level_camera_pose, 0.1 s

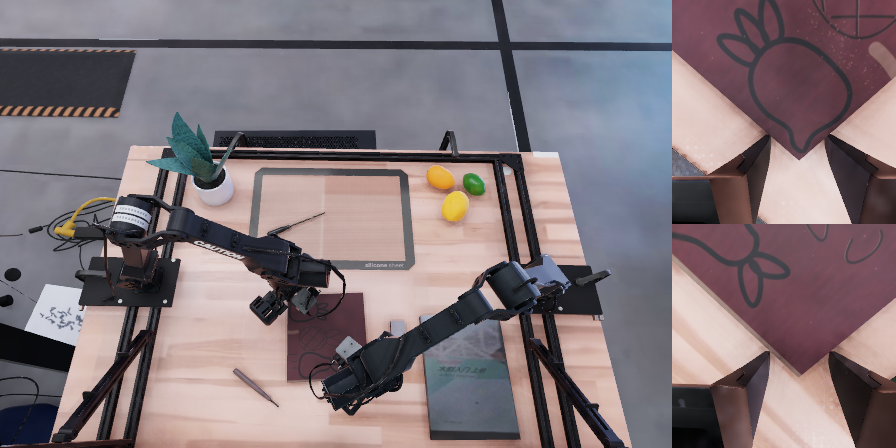R 69 986 104, -7 100 6, 68 1 73, 43. L -103 987 277, 6 100 -6, -68 0 -73, 42. Camera 1001, 0 90 43, 100 -1 0
R517747276493600506568501573043 L474747319506600494432500427042

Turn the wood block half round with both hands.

R517747275494600506571500571043 L475747320506600494430500429040
